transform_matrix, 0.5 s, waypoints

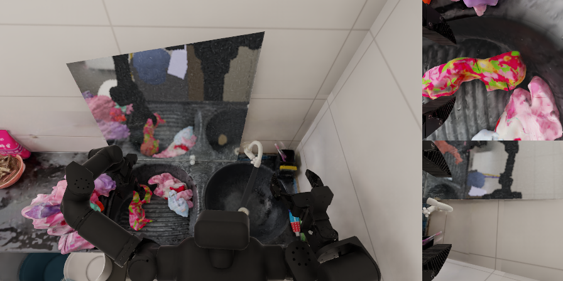R 268 -232 481, 95 12 -28, 13 -99 1, 105. L 343 409 11, -20 0 -98, -9 -100 2, 85. Camera -102 47 1264, 53 -2 -85, -1 -100 2
right matrix: 0.278 0.129 0.952 0.268 0.045 -0.992 0.121 -0.232 0.960 0.010 -0.281 0.481; gripper: 0.105
left matrix: 0.976 -0.089 -0.197 0.343 -0.091 -0.996 0.002 0.409 -0.197 0.016 -0.980 0.011; gripper: 0.085

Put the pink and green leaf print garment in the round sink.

left matrix: 0.977 -0.008 -0.213 0.331 -0.007 -1.000 0.005 0.410 -0.213 -0.003 -0.977 -0.093
